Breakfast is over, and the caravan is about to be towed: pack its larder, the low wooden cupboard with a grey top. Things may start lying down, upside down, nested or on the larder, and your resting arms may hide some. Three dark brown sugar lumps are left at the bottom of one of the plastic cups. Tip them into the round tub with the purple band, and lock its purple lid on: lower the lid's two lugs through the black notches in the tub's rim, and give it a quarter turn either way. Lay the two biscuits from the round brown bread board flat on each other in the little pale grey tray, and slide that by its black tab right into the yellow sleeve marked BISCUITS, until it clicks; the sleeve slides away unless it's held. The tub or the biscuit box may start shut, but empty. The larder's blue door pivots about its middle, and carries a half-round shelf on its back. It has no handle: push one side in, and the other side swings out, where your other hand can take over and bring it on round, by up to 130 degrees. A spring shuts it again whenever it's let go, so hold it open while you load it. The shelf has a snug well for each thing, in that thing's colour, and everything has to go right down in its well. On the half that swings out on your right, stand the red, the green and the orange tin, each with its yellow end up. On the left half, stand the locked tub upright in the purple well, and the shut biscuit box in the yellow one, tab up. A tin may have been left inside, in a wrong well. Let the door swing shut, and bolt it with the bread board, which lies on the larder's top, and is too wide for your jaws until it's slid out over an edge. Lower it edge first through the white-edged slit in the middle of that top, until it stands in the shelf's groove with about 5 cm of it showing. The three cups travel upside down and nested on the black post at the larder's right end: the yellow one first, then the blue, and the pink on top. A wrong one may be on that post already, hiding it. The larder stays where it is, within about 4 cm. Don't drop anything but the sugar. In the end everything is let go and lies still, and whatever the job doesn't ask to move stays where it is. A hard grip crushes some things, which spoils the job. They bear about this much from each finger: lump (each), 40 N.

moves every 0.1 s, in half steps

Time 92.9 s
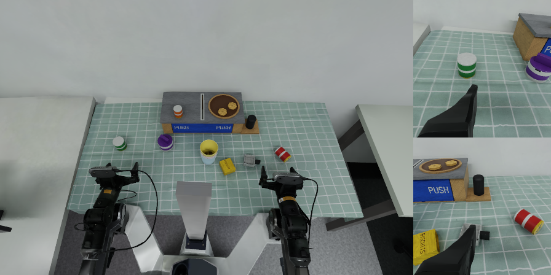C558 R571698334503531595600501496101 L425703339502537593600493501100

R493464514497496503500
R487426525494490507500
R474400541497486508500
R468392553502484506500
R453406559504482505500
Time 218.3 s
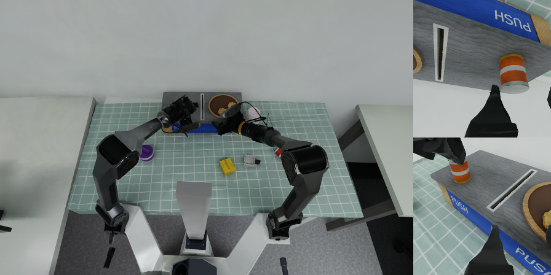C558 R517699392437546563573507568054 L473693398482580557406503466058

R554472555507516497500 L498494505
R559478557507516495500 L498494505
R559480557505516496500 L500496504
R542480543506512498500 L502498504
R536478534507510497500
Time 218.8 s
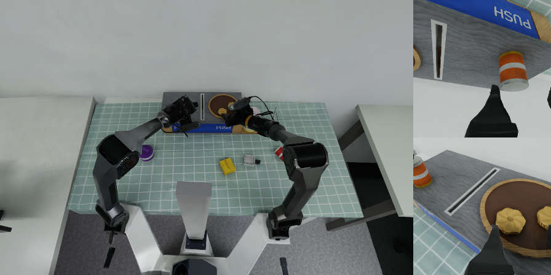C558 R528700402447548569581505559054 L472693398481580558406502466058

R533478532507508497500
R533476532507506497500
R527476528508506499500
R523476523508504499500
R517474519508504499500
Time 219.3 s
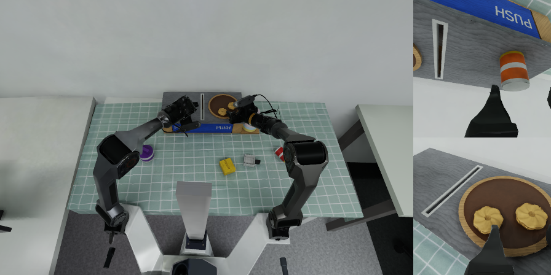C558 R534702407451550572584504554054 L473693399482579558406503466058

R515472520508504499500
R515472520508502499500
R515472520508502499500
R514474518508502499500
R508474514508500499500
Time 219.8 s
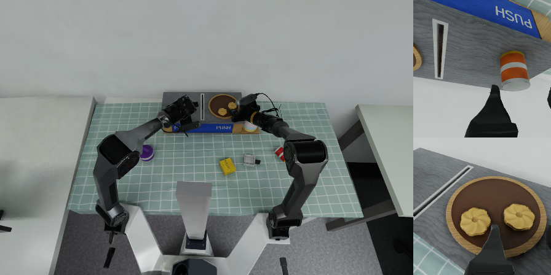C558 R537702409454550573586503552054 L473693399482579558406503466058

R504472509508500499500
R501470508509498501500
R501470506509498501500
R499470507509498501500
R499470507507498501500
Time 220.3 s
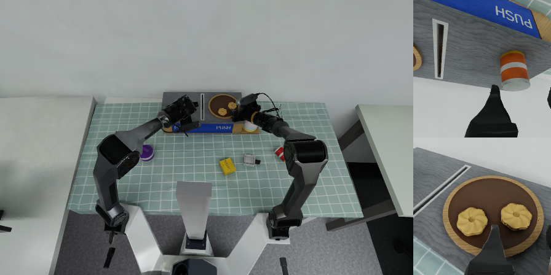C558 R537702410455550574586503551054 L473693399482579558406503466058

R498472505507498501500
R497478503
R496484502
R496488500
R497492499
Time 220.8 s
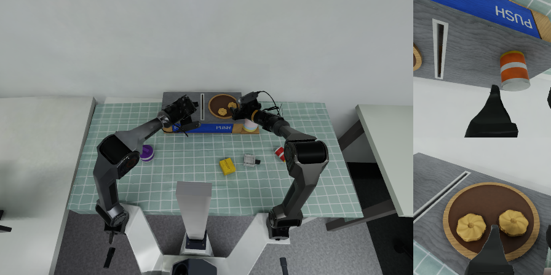C558 R537699410454548575586501552054 L473693399482579558406503466058

R497496499
hold
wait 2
R488512514 L496514511498500501500
R478522529 L492530521
R475530539 L488540529
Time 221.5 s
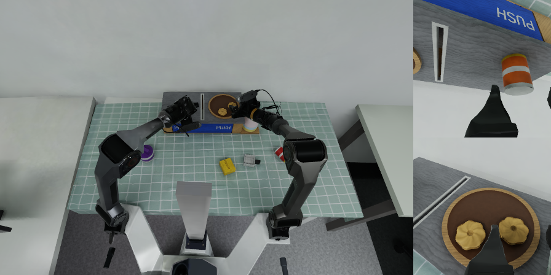C558 R536699413453546575585502552054 L473695400482580557406502467058

R473540540 L486544534498500501500
R482536529497500499500 L483540531
R489530520 L485536526
R496522511 L489524520
R498516505 L488516514
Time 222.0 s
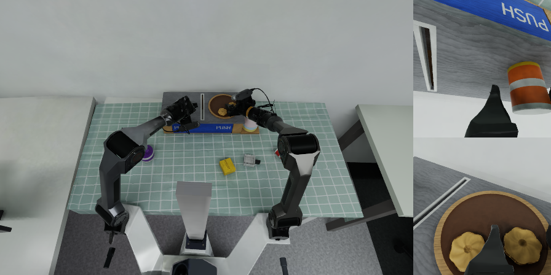C558 R533702418452546575585502553054 L472702405481580557406502466058

R498516501 L491510508
R498516501 L492506506
R500516500497502497460 L493506503
R500516500497502497460 L493506503
R500514500497502497462 L493506503
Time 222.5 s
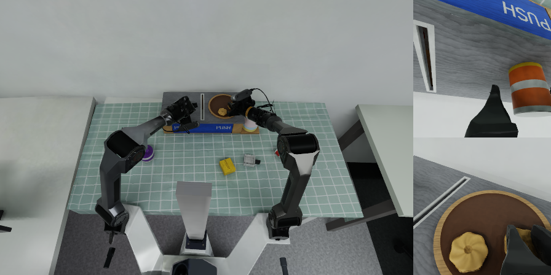C558 R532703418453546575585502552010 L471702405481580557406502467058

R500510500499500498481 L493504503
R500510500 L492504501
R499510498 L496504500
R499508498
R501508497
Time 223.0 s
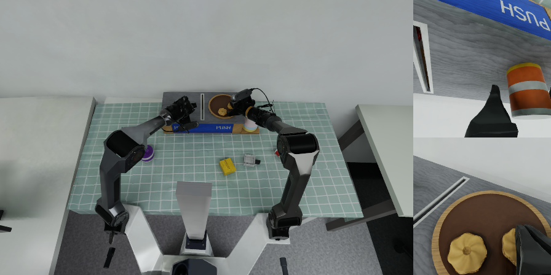C558 R532703418453546575585501552000 L470703406481580557406502466058

R503490497 L500500500500500500460
R506470493 L500500500500500500460
R519456474498496501500 L500500500500500500460
R534448457500492500500 L500500500500500500464
R542454436502490499500 L500500500500500500464
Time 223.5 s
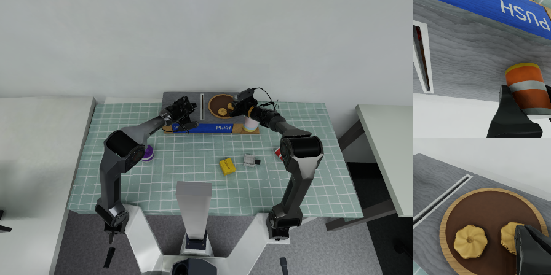C558 R535700414452549573584502554000 L470703406481580557406502466038

R541466424503486501500 L500500500500500500464
R531478426502486499500
R525486422502486499500 L500488500
R521488417504484498500 L499474498
R517488432504486500500 L499472498
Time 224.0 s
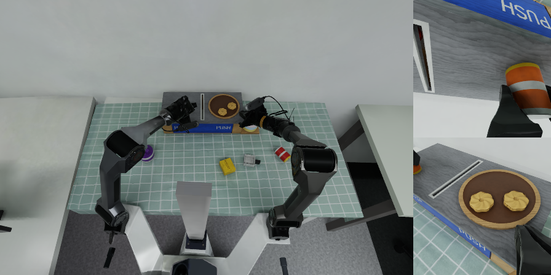C558 R542699399446550568580503560000 L471702406482580557406502467038

R514492431506486499500 L501466497
R513496425505486502500 L502462495501498497490
R509496435505488502500 L501466493
R507504436505488502500 L513462486504498489490
R508514431505488502500 L525456478509498485490
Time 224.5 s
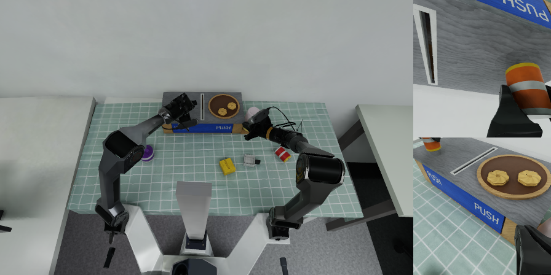C558 R544701387442550564575503566000 L471699406482580557406502467038

R508512438505488502500 L527458477510498483490
R511522443507488501500 L533470475511496480490
R513530449507490501500 L538480477511496476490
R516542445505488502500 L543484477512496473490
R511532460503492503500 L534484483510498478490
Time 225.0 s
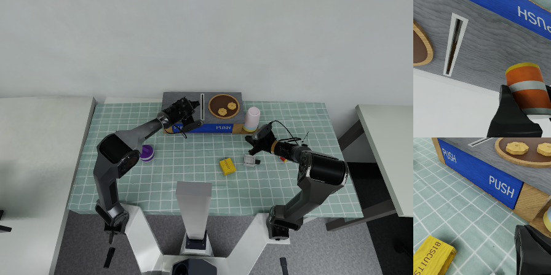C558 R548711373437550559570502572000 L477696401490578561408517464038

R510530457503492503500 L529484487509498481490
R510532452503492503500 L526484489510498483490
R509526455504492505500 L522484491509498485490
R505520456506492504500 L522484491507498486490
R502514460507494506500 L520484491505498487490
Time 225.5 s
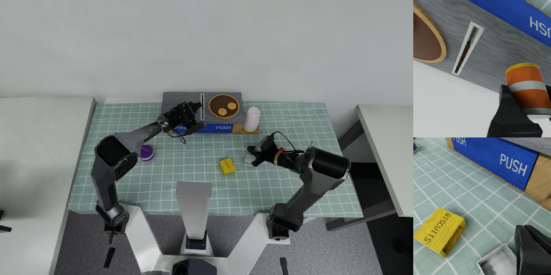C558 R550718365435550557567502574000 L480696400495577564410525463038

R501510461504494505500 L518484490505500487490
R498506466504494505500 L516484491506500489490
R499504472504494505500 L517482493506500489490
R498502475504494505500 L515482494505500491490
R496498480504496505500 L513482494505500491490
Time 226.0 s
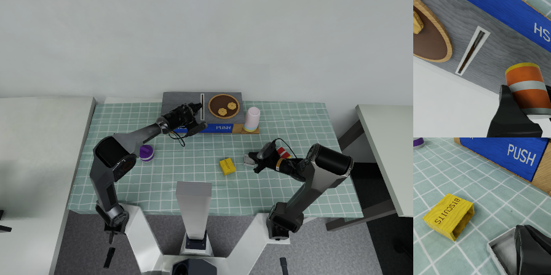C558 R552722359433549556565502576000 L481697398498576565412530463038

R494494487504498505500 L516484491504500489490
R492490492 L519484490505500487490
R493490494 L523486488504500485490
R494490496 L523484488506500484490
R494490496 L518484492506500489490
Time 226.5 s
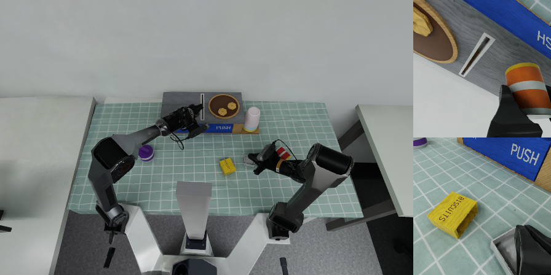C558 R551722358432548556564502577000 L483697397502576565414535462038

R497490497 L513482494505500491490
R499494498 L510482498504500494490
R499496498 L509482496502500495490
L509482496
L510482498
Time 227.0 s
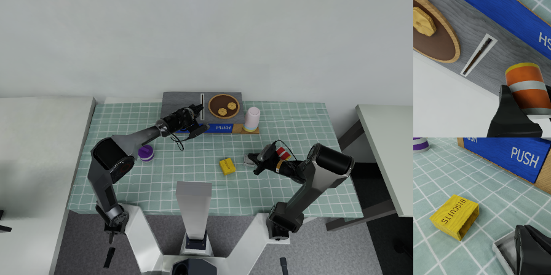C558 R551721358431547556564502577000 L484697396503575566415536462038

L508484499
L506488499
L504494498
hold
hold
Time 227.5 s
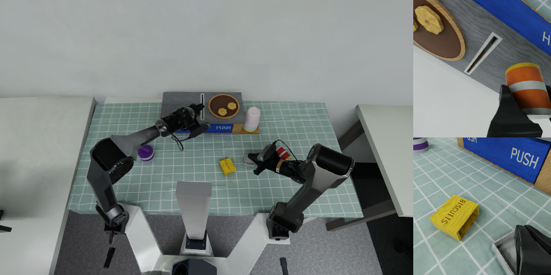C558 R551721358432547556564502577000 L485695396504574567415538463038

L509502492501498491490
L519504483502498484490
L527508476501498478490
L531512471502498475490
L530514470500498474490
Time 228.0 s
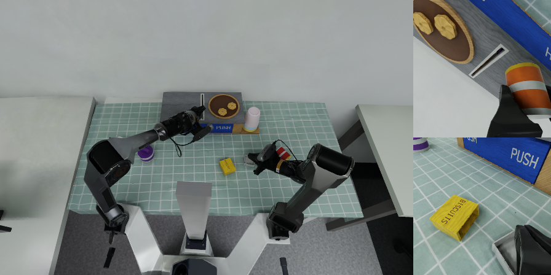C558 R551721358432546556564502577000 L490696392512573567422549460038

L530514470500498474490
L530514468497500473490
L529514466497500473490
L528514464497500473490
L527512462495500474490
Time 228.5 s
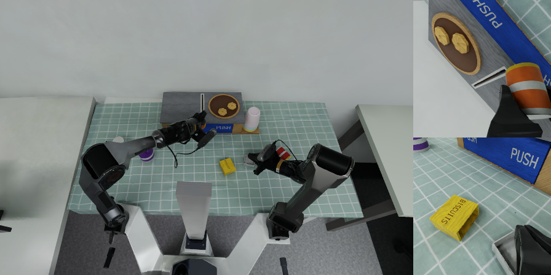C558 R551721358432546556564502577000 L495698386523571567433561458038

L529514461493500475490
L529514461493500475490
L529516461492500475490
L527516462490502476490
L527516462490502476490
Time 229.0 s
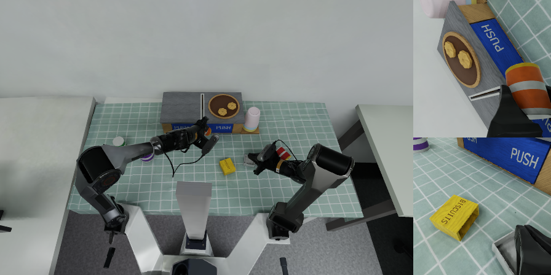C558 R551721358432546556564502577000 L501700377536569563447571453038

L527516460487502475490
L528518460487500475490
L528518460485500476490
L531518461485500476490
L529518461483502477490
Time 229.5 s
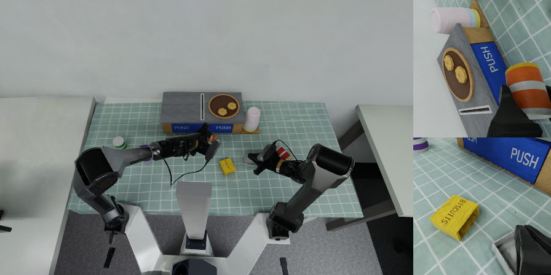C558 R551721358432546556564502577000 L507703370546567557460574445038

L529518461483502477490
L529520461482502479490
L531520461480500478490
L531522461480500478490
L531526461478500479490
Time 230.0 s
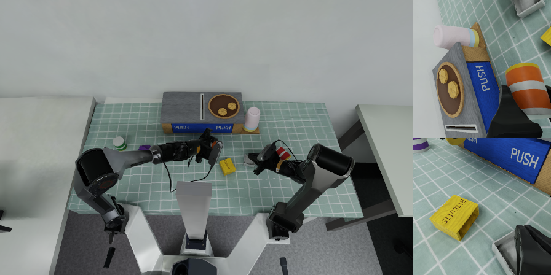C558 R551721358432546556564502577000 L514705362557565550472573437038

L531530461476500480490
L531532461475500482490
L531532461473500483490
L529532461473500483490
L530532463471500484490
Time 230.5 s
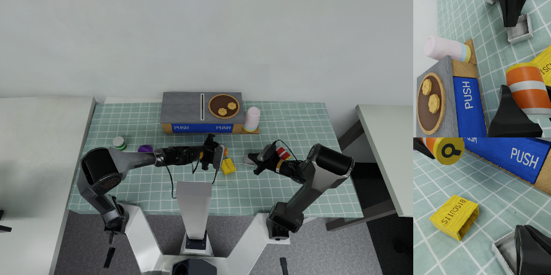C558 R551721358432546556564502577000 L520708355565564542483565426038

L530534463472502486490
L529534461472502486490
L529534461472502486490
L527532460471502488490
L525532461471500488490
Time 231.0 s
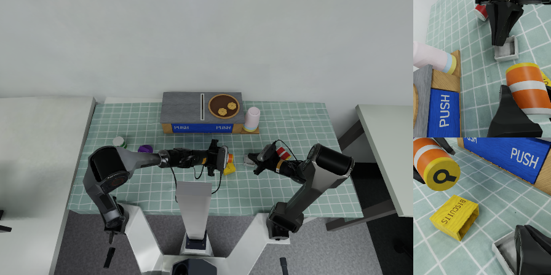C558 R551721358432546556564502577000 L526712349571563531491553416038

L524532459471500488490
L522530460472502490490
L520530461472500490490
L517530464473500492490
L517530464473502494490
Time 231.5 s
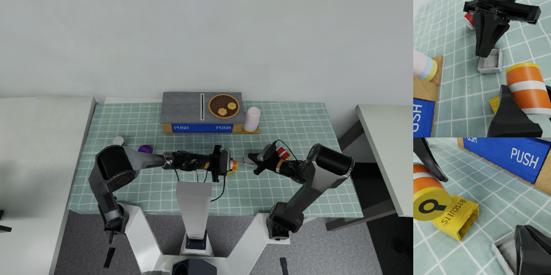C558 R551721358432546556564502577000 L531715342576561522495539408038

L516528465473502494490
L516526465475502493490
L514524466478502494490
L514524466478502494490
L513526464473500494490
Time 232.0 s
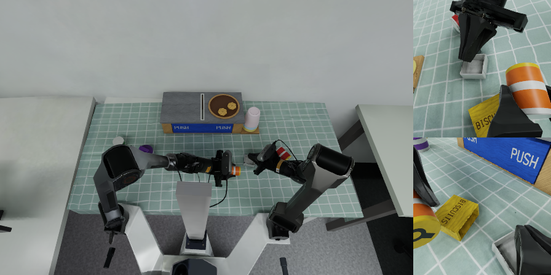C558 R551721358432546556564502577000 L535718336579560513496526403038

L514528461470500496490
L509524470477500497490
L508524473480502498490
L506524473482504499490
L506524473482502499490
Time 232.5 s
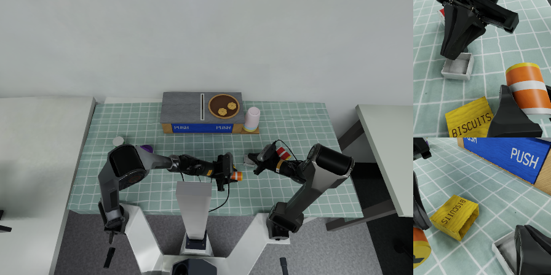C558 R551721358432546556564502577000 L537721331580560506498512401038

L507522475484502498490
L507520475485504500490
L508520477485502500490
L507520480485502500490
L507518480488502498490
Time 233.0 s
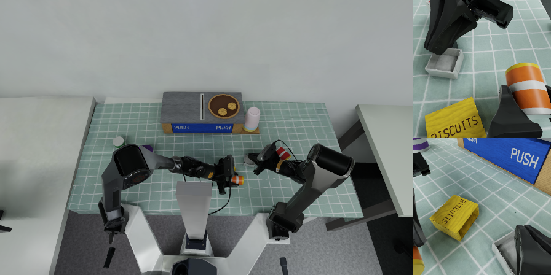C558 R551721358432546556564502577000 L538724328580560501499503400038

L504514485491504499490
L502510488495504498490
L501508493
L501508493
L500510496
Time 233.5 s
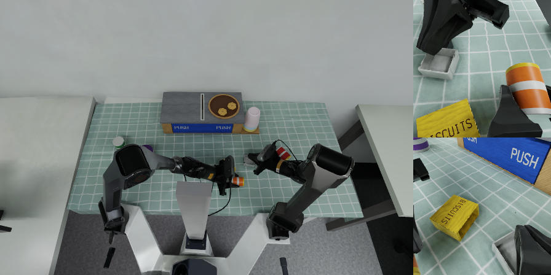C558 R551721358432546556564502577000 L538724327581559499498501400038

L498508496
L499506498
L499504498
L499504498
hold
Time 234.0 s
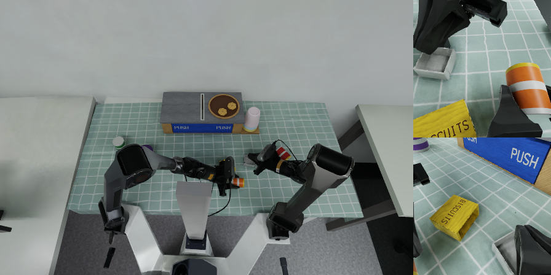C558 R551721358432546556564502577000 L539725326581559498497500400038

hold
hold
R507488512505504487500 L498518501
R514476522512508473500 L496534502
R521470534514514466500 L496540500502498499490
R524468542513520464500 L496536502
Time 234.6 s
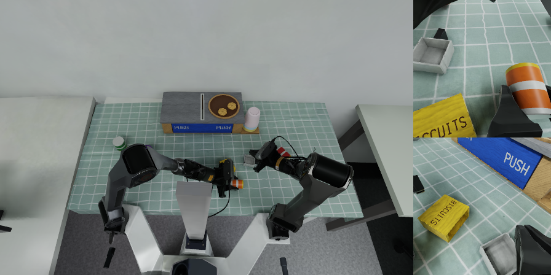C558 R552716361440551562565486575000 L538730326581559498497500400038

R526464552512524467500 L499524503
R529458562512528467500 L501514502
R523452573510532472500 L500506500
R514448579507536475500
R511460561504530483500
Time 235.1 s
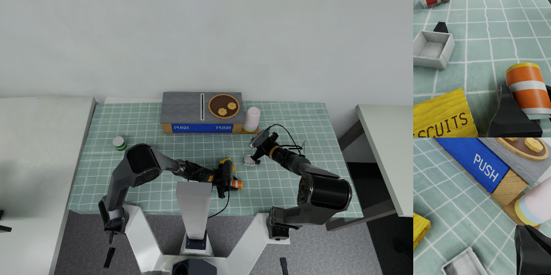C558 R554709372462557573570465563000 L538732327581558499498501400038

R502460560499532492500
R490456563494536496500
R487456560493536499500
R483460557488538503514 L499502498500500500516
R477466558483540507510 L499500498500500500516
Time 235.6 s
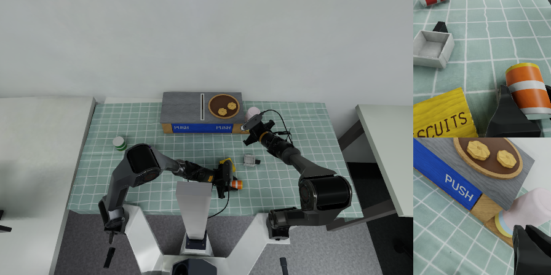C558 R551700384480560578580464548008 L538732326581558499498501400045

R471476558478542509518 L500500500500500500513
R468484553472540512512
R464496548469536513520
R461504547469536513514
R458506544471532513519 L484490503
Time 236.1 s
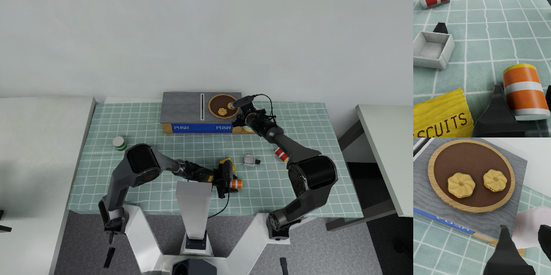C558 R545697396494570571591475532036 L538732326581558499498501400052

R456508540471532514514 L469480504
R455504543471534519511 L459468505
R454502546471534523505 L456458510
R462496553472536527500 L451448512504496494500
R473492559475534528500 L443440514506496493500
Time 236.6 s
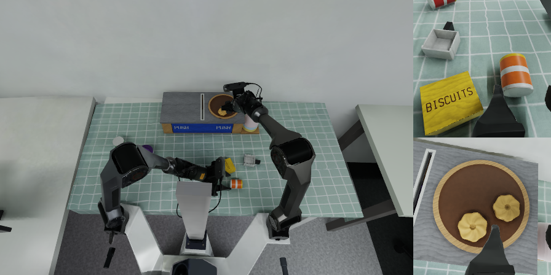C558 R536696407499581559599491514053 L530727327581558499498501400052

R484496539482524519500 L459456511506496493500
R496502515488514512500 L458458518506494493500
R498504501493508505500 L449454524508492492500
R499504498494506502500 L437448531509488490500
R497502499496504502500 L454460524508492492500
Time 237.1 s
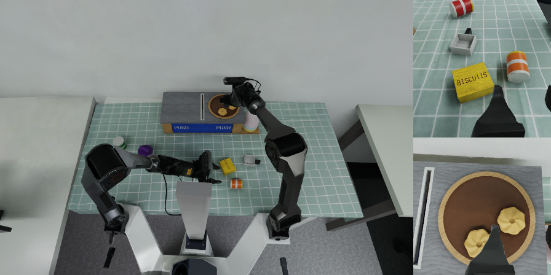C558 R534696412498585553600500505053 L518717332584554507506505400052

L451466528508490494500
L444466533510486493500
L439468535510486493500
L439470535508484494500
L437470536508482494500
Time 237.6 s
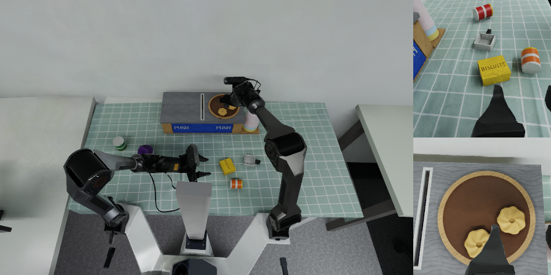C558 R534696412498585552600500504053 L508712338585550518515509402052

L430472534508480494500
L425474534510480493500
L422476531511478495500
L419478528512476497500
L442484518508484499500
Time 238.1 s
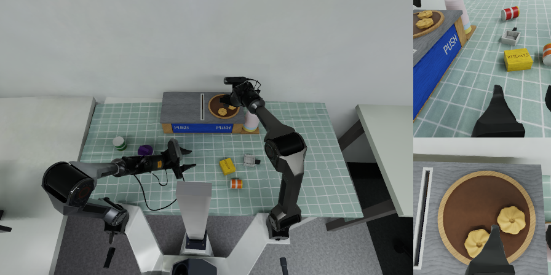C558 R534696412498585552600500504053 L491707346581546536533514407052

L442486516508484499500
L434486518510480498500
L441488514510482498500
L435492517510478498500
L428492520510474498500
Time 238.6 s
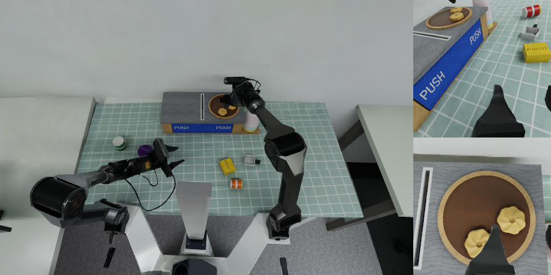C558 R534696412498585552600500504053 L478705350575543550547518413052

L445492515508480499500
L442492516506478499500
L432494518508474499500
L419498519506470499500
L418500518507468501500
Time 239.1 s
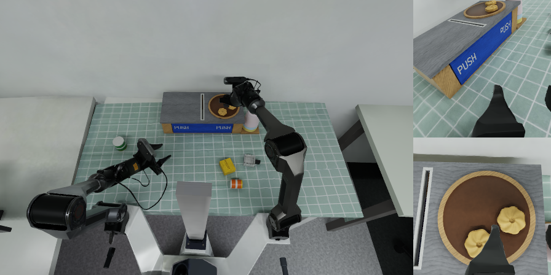C558 R534696412498585552600500504053 L463705354564540566563521426052

L416502518507468501500
L415502521505466502500
L445500513505478502500
L445502513503478501507
L433504516503474501507
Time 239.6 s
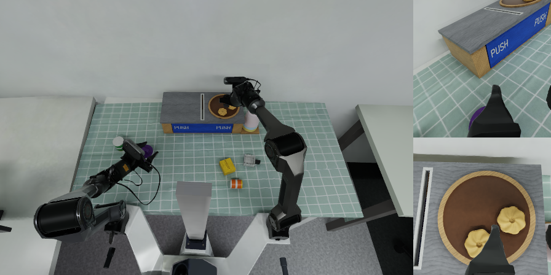C558 R534696412498585552600500504053 L448706358548539579578523441057

L447504514503480501500
L445506513500480500500
L433508516498476501500
L445508513497480499500
L440510513497480499506
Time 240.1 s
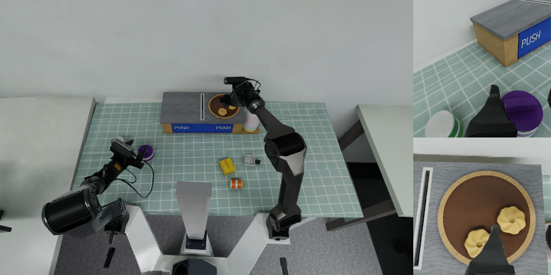C558 R534696412498585552600500504053 L435707361534538586587523455060

L429510513497476499506
L447508509500482500500
L447508509497484499500
L439510511497480497500
L426514510496476495506
